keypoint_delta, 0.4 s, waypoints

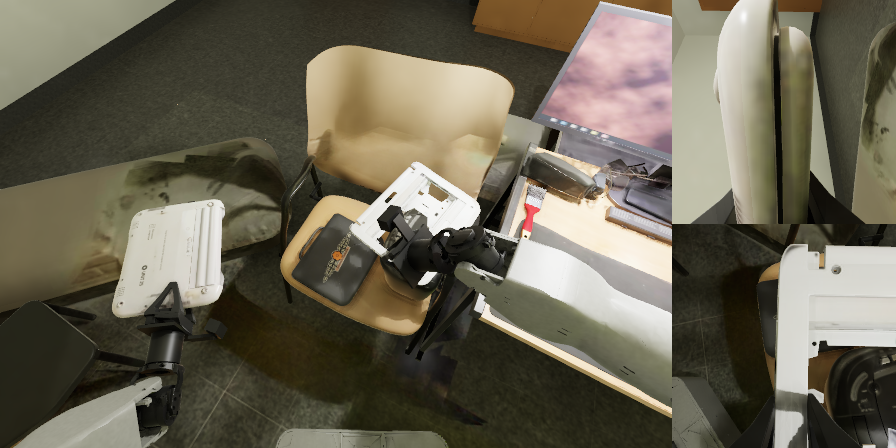R 102 605 313, -48 79 39, 64 1 77, 19. L -331 636 254, -9 2 100, 1 100 -2, 29. Base. Camera 686, -1 84 54, 100 1 0

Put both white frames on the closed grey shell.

R374571546510504499482503472 L500500500500471501500529500 B500500500
